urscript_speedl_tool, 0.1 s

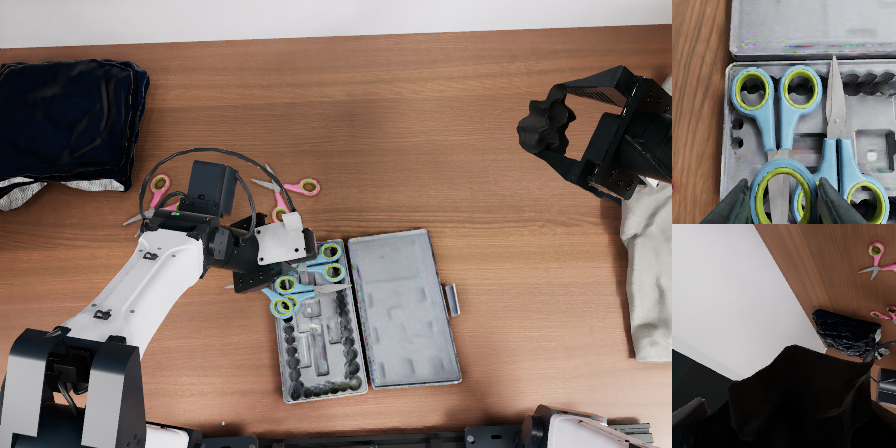R 231 509 306, -54 60 59, -38 46 -81, 68. L -75 808 248, 57 81 11, 16 2 -99, 30. Camera 896, 0 93 36, 100 0 0

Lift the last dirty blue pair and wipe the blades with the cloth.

speedl(in_tool([0.000, 0.000, 0.000, 0.00, 0.00, 0.00]), a=5) # right
rq_move(178) # right
speedl(in_tool([-0.124, -0.012, -0.054, -0.02, -0.01, 0.16]), a=5) # left
rq_move(255) # left
